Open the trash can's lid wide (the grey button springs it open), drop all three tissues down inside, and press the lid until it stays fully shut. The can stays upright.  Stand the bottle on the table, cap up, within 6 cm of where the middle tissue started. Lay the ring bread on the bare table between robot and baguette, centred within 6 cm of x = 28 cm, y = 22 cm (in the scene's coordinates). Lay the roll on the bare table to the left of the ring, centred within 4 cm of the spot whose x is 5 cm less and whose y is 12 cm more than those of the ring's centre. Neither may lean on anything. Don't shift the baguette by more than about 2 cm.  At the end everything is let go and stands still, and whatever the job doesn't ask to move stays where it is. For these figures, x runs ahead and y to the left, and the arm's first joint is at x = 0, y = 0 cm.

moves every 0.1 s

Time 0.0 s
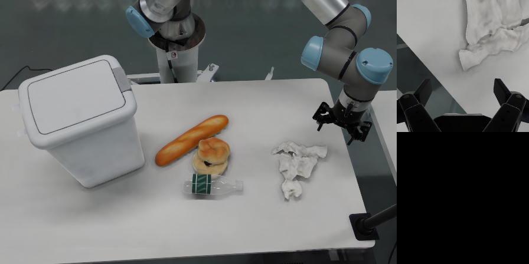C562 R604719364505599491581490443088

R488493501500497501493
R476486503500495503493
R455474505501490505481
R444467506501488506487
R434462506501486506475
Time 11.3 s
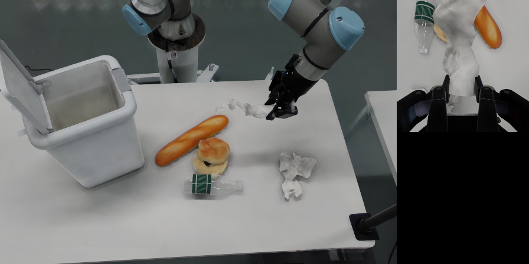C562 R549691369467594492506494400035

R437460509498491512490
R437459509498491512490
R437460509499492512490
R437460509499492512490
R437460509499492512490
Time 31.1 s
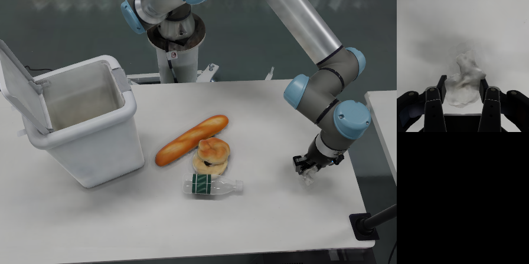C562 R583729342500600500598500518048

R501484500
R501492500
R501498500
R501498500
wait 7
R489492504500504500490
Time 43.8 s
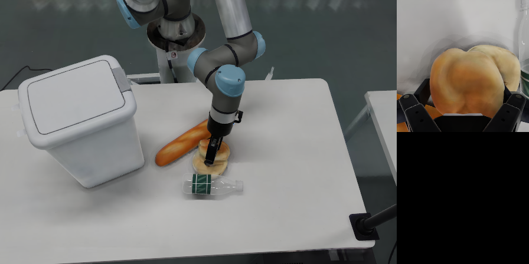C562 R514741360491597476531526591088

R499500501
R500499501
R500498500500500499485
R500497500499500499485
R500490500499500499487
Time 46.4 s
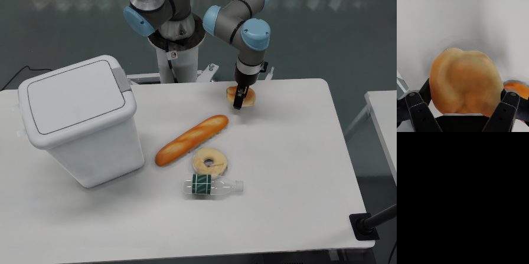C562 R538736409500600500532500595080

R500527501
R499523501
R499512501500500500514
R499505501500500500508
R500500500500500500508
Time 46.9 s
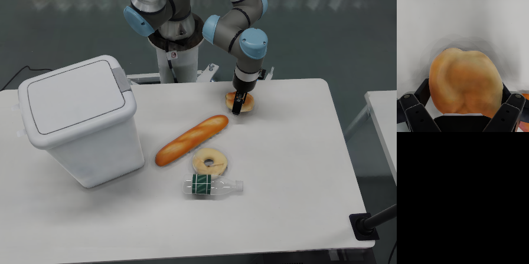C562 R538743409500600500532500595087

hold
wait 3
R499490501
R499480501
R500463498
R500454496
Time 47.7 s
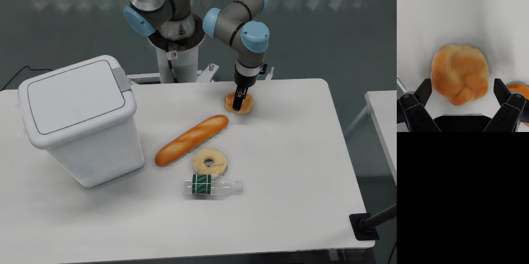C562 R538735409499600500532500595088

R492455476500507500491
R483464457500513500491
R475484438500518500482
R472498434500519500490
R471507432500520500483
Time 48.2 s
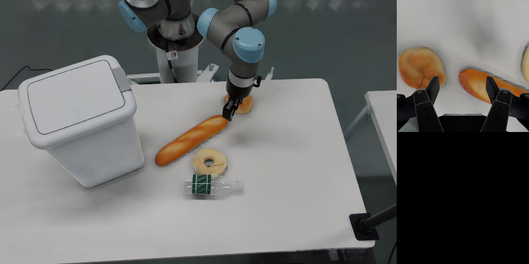C562 R529724387499600500553500585069

R471507432500520500492
R473506436500518500493
R474506438500518500500
R481505454500513500500
R485504466500510500500
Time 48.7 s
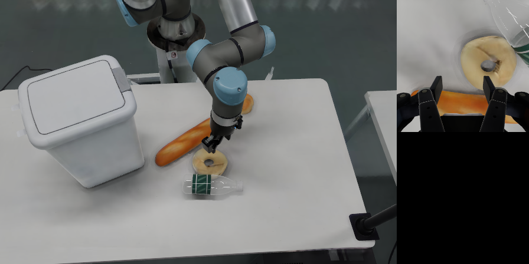C562 R517727361500600500573500568061

R493502485500504500500
R496501493
hold
hold
R500511500500502500500
R500521499
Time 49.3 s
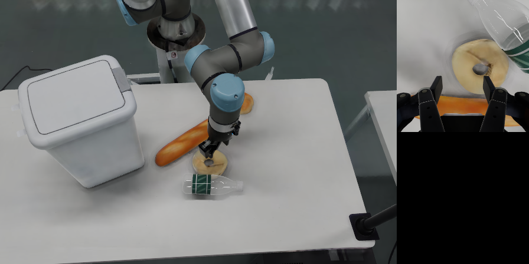C562 R516729358500600500575500566061

R500528500500503500500
R500526500500503500500
R500523500
R500519500
R500511500500500500460
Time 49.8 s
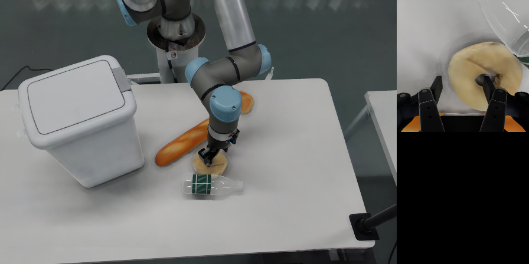C562 R516739358500600500578500563060

R500504500500500500460
R500500500500500500460
R500500500500500500473
R503494504500500500474
R506488507500500500474
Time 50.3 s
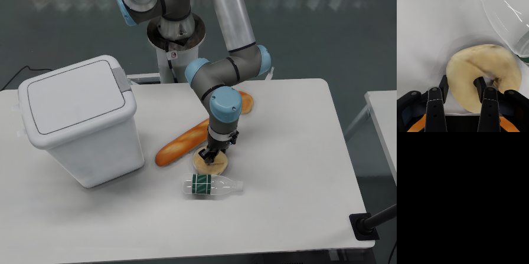C562 R517739358500600500578500563043

R506473506500500500475
R504463503
R502462500
R501469500
R501483499
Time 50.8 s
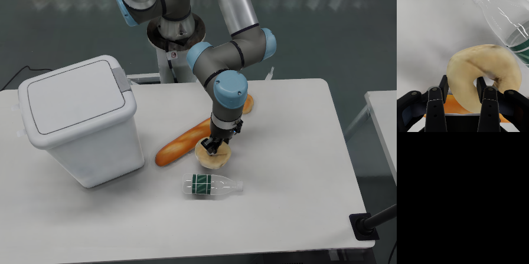C562 R518726360499600500578500563043

R501492499
R501498499
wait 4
R498499513500501500490
R495499525500503500490
R491499547500506500490
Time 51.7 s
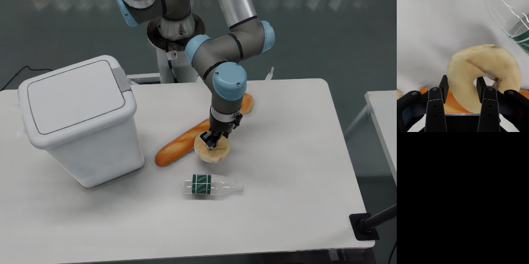C562 R517725364500600500578500562043

R490498559500508500490
R488497570500509500490
R488497572500509500490
R487498573500510500490
R488498572500510500490
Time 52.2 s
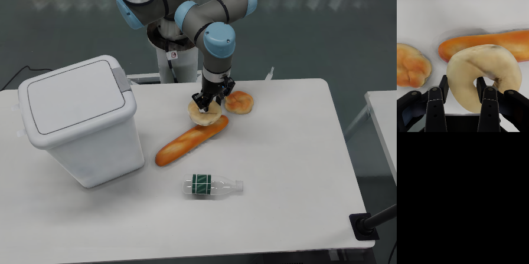C562 R512723397499600500587500549043

R489511565500509500490
R490525559500508500490
R493536535500505500490
R497537516
R499532501
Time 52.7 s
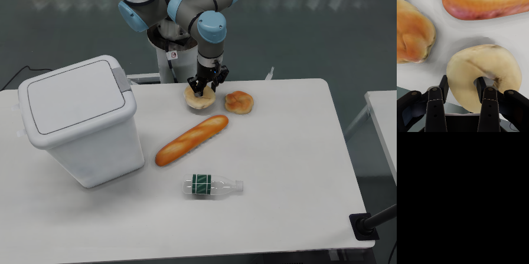C562 R509735416500600500591500541043

R499525502
R499512501500500500515
R499505501500500500515
R499501500500500500515
R500501500500500500508
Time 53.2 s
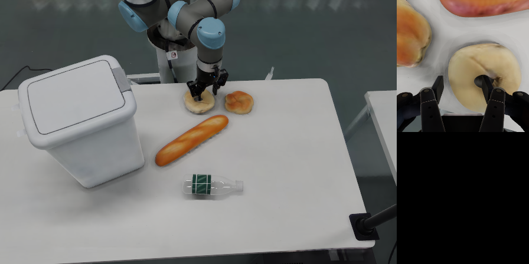C562 R509739416500600500591500541058

hold
hold
hold
R499488501
R500475500
R501454495
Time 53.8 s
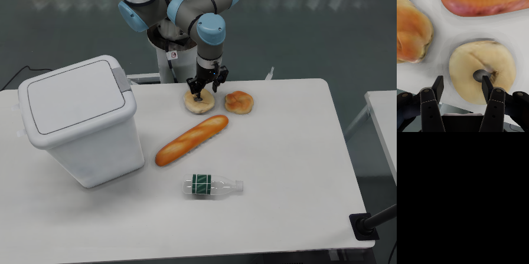C562 R509734416499600500591500541058

R502443490
R503451475496514502507
R504468462492529505507
R505490447489541507512
R506498441489542507506
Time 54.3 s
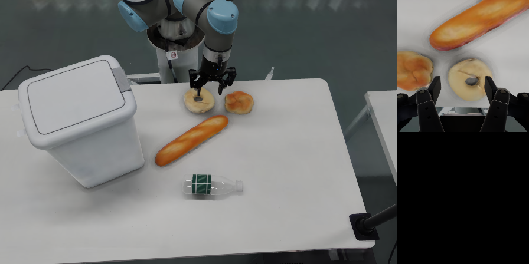C562 R510719401492599492599509506068

R507505436489543507512
R506504436489543507507
R506505436489544508512
R505505437489543508506
R506505437489544508510
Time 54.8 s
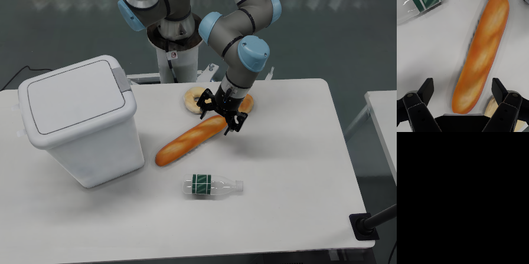C562 R513720374474596487582515444083

R505504437489543507505
R506504437488543507505
R506505437488543508500
R506505441489542508500
R505505443490540507500
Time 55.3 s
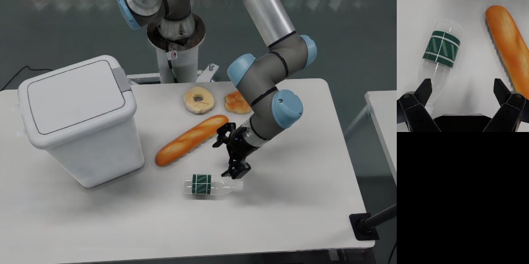C562 R516723343454589497519506402087

R503504457493530505500
R502503469495522504500
R501501486498510502500
R501501494499504500500
hold
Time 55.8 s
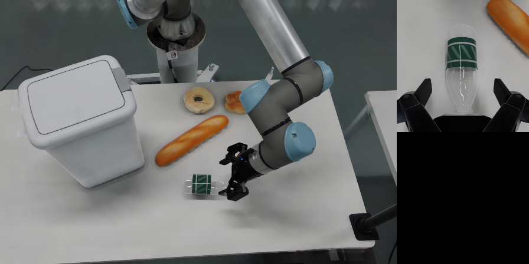C562 R516724332450587504494501400087

hold
hold
hold
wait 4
R493511500
R487522500
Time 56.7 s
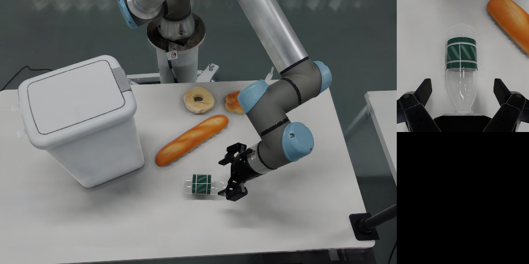C562 R515725332451587503494500400087

R481531500
R481534500
R483530501
R486526501
R492515501500500501460
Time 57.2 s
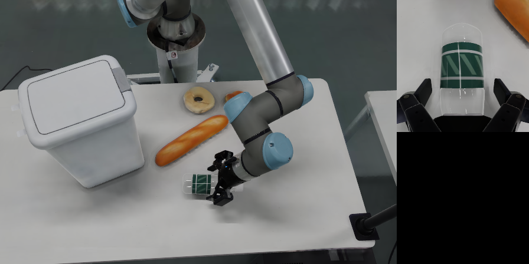C562 R508737333451587503494500400087

R497507500500500501460
R500502500500500501460
R500502501500500500469
R501502500500500500481
R501502500500500500482
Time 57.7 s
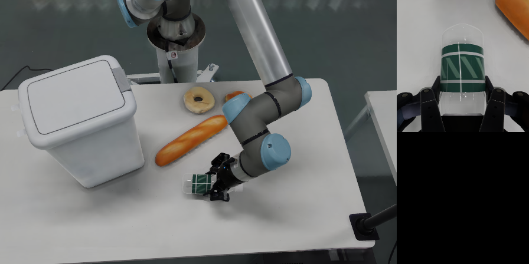C562 R507738333450587503494500400058

R501493500500500500482
R500485501
R500469501
R501458500
R501460499
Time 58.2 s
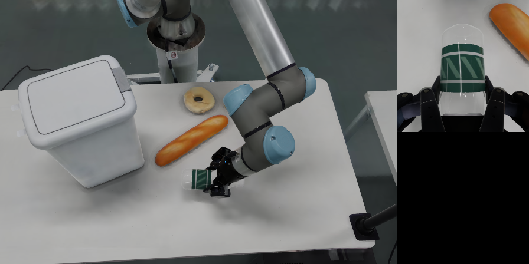C562 R507727333450587503494500400058

R501468499
R501484499
R501492500
hold
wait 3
R513498502497503494490
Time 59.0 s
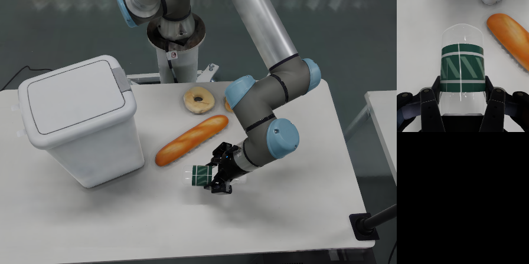C562 R508721333451587503493500400058

R524497504493507487490
R544495508487512476490
R554494510483516470490
R564492512480518465490
R565492511480519465490
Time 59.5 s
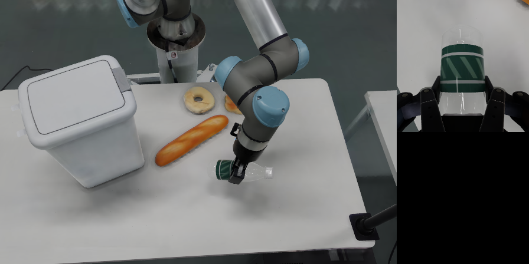C562 R530719336489599486468484407058

R566491512479518464490
R566491511480519464490
R565491512479519464490
R565491511480519464490
R565491512480518464490
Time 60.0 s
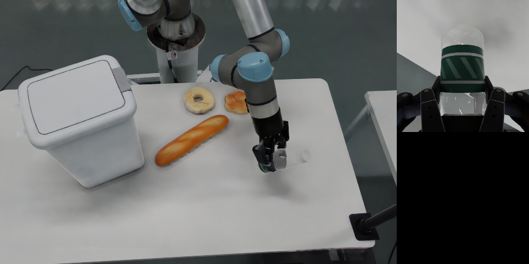C562 R561714341534580450432484429058

R564492512480518464490
R553505510483516470490
R542517508486513476490
R522527504493507488490
R510528503498503495490
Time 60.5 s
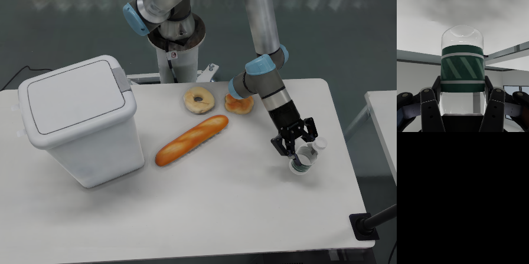C562 R580718344547550427416500446058

R500522500
R500518500
R500510500
R500505499
R500501499500500500530
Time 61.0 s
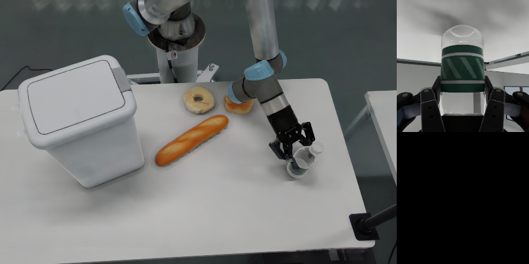C562 R580723344547550427416500446058

R500501500500500500530
R500501500500500500530
R500501500500500500520
R500501500500500501508
hold
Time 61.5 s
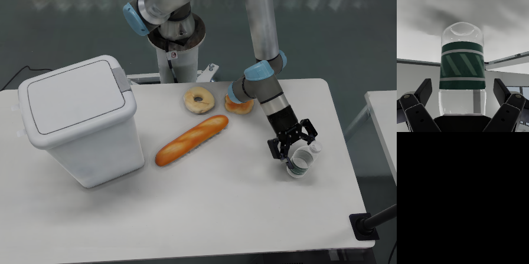C562 R581724344547550427416500446087

hold
hold
hold
R495494507
R490489514
R485481522
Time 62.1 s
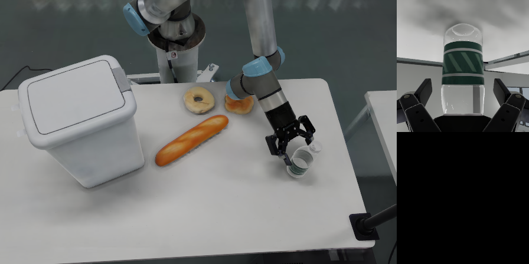C562 R578721347546550427416500446087

R484476524
R482469527
R481465529
R484470524
R488478517
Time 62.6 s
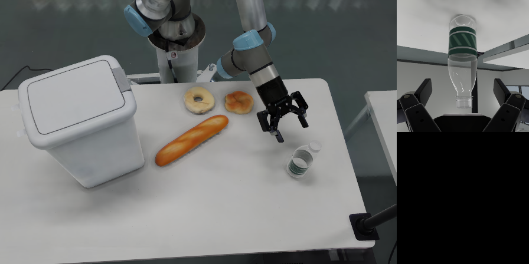C562 R571709358546550427416500446087

R494491508
R498496504
hold
hold
hold
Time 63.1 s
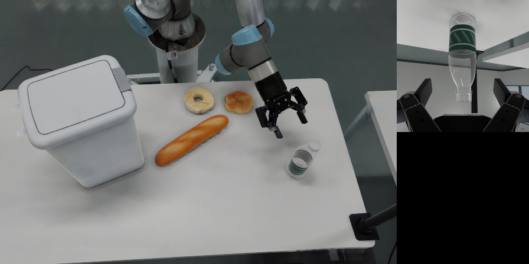C562 R570706360546550427416500446087

hold
hold
hold
hold
hold
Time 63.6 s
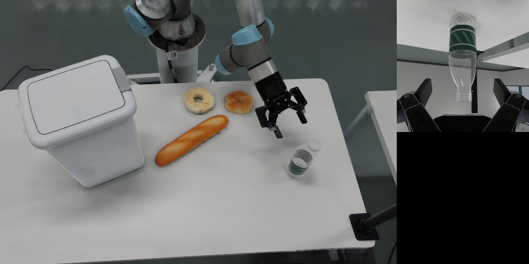C562 R570706361546550427416499446087

hold
hold
hold
hold
hold
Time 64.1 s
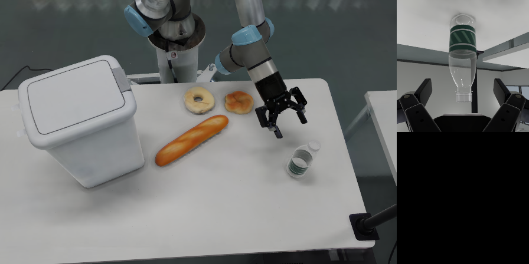C562 R570706361546550427416499446087

done
